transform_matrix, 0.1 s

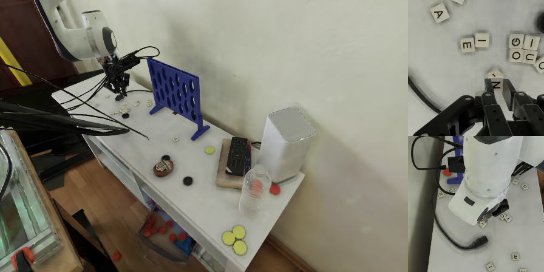R 500 287 51, 2 2 -100, -97 -23 -2, 17. Camera 186 -575 569, 50 52 -69, 70 -71 -3
matrix: 0.227 -0.974 0.018 0.500 -0.974 -0.226 0.022 0.287 -0.017 -0.022 -1.000 0.051; gripper: 0.017

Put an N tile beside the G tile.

matrix: 0.177 -0.984 0.000 0.468 -0.984 -0.177 0.001 0.326 -0.001 0.000 -1.000 0.066; gripper: 0.000
